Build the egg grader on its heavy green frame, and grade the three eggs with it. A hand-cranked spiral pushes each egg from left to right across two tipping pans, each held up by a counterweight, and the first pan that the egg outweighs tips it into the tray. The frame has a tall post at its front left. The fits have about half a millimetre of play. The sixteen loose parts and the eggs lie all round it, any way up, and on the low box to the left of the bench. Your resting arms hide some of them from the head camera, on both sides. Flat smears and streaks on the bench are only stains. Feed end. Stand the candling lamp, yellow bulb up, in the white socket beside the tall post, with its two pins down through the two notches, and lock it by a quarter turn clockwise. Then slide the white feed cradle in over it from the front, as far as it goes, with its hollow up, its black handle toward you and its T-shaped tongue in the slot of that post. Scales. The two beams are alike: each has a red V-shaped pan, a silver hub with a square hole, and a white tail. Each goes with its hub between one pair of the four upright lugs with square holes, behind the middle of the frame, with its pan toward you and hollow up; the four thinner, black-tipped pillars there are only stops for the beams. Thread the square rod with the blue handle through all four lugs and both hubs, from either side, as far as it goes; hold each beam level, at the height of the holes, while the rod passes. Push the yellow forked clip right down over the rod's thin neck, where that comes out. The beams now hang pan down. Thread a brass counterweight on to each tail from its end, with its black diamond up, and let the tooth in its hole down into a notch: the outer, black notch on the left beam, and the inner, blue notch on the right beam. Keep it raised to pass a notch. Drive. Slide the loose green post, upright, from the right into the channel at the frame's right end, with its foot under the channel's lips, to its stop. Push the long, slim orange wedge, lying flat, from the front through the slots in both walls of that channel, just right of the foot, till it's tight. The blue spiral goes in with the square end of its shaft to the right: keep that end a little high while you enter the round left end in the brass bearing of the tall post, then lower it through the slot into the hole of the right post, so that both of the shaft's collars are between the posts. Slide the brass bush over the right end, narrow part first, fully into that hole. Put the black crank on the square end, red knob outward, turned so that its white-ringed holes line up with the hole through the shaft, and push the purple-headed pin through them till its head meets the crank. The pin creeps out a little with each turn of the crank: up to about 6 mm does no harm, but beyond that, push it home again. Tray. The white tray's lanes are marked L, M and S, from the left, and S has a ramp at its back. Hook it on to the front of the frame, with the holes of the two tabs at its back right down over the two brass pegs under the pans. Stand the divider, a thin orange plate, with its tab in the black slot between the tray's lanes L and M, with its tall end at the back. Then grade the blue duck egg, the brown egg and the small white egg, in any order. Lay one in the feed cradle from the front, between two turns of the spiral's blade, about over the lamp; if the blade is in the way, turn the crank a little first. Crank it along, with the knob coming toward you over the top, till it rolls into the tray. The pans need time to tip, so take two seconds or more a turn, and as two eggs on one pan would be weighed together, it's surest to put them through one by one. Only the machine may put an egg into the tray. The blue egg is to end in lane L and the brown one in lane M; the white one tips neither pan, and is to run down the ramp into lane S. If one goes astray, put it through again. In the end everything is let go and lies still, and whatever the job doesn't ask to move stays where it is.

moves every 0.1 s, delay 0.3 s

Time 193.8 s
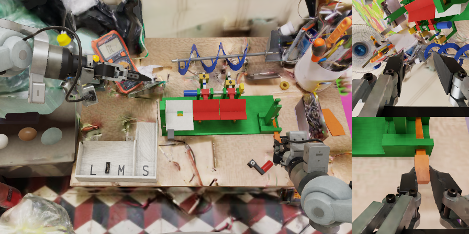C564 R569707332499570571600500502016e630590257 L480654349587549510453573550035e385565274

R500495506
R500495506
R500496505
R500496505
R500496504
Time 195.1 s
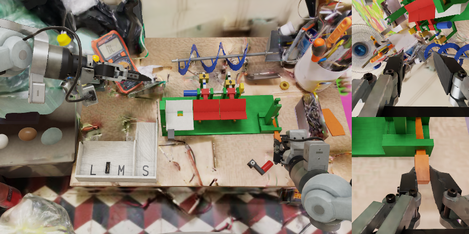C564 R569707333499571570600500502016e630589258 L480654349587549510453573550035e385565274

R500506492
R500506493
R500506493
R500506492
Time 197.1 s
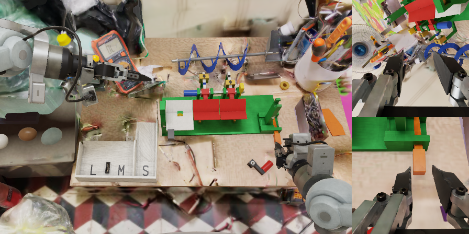C564 R569701326497572570600499505026e634584254 L480654349587549510453573550035e385565274

R497446505503483491500e518467474
R494450507503483492500e514472474
R492458517503483492500
R490465525503483491500
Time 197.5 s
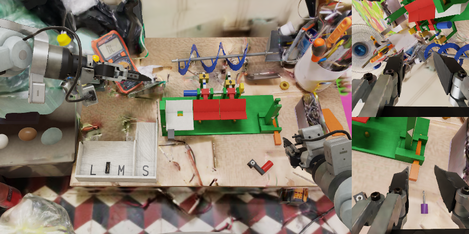C564 R569681326490571570595486528030e641572248 L480654349587549510453573550035e385565274

R488478533503485492500
R486489536503487493500
R488495533503489494500
R488496533503489494500
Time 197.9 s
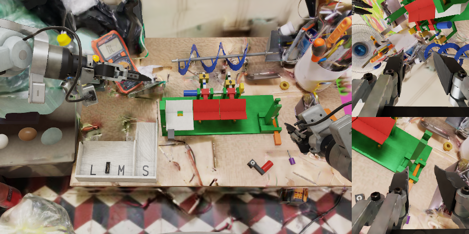C564 R566670332483571568584475547030e644565244 L480654349587549510453573550035e385565274

R488498535502489493500
R487497536502489494500
R488497537502489494500e490506521
R489498537502488493500e488505523
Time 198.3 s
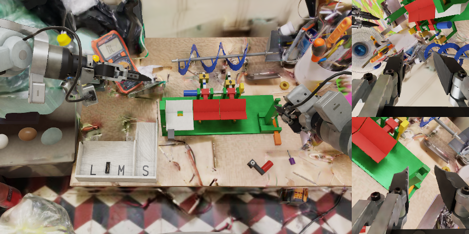C564 R559669345477571566571466562030e641566252 L480654349587549510453573550035e385565274

R488498536503489494500
R489502535503489493500
R489508534502488493500
R490508532502490494500
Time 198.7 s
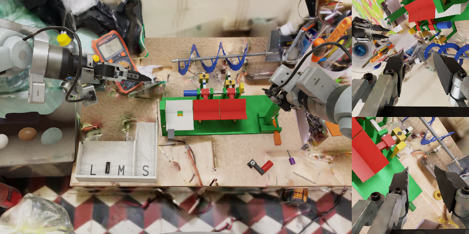C564 R553668358471572563556459572030e636568262 L480654349587549510453573550035e385565274

R492512532502490493500
R490516530502488493500
R492515528502490494500
R494517527502490494500
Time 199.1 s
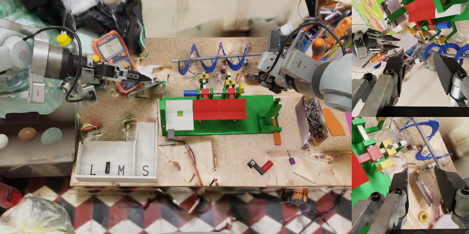C564 R548672370468574560539453579030e629569273 L480654349587549510453573550035e385565274

R492521528501489493500
R496515520501493495500
R497512520502494496500
R495516521502491495500
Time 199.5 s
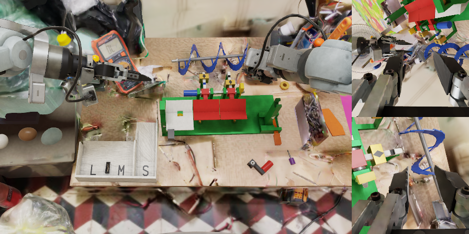C564 R544679379465575556524449583030e622570281 L480654349587549510453573550035e385565274

R496512515501494496500
R499511514501496496500
R497513514501494496500
R495510512500495497500
